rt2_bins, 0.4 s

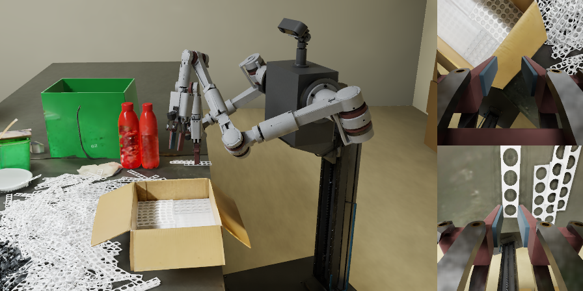R 349 -231 44, 0 0 -100, -37 -93 0, 20. L 521 76 234, 21 21 -96, 48 -87 -8, 34. Camera 941 1678 839, -32 -88 -34, -94 34 0

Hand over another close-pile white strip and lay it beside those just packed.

0 152 177 142 140 107 166 196 128 128 128 128 128 128 142
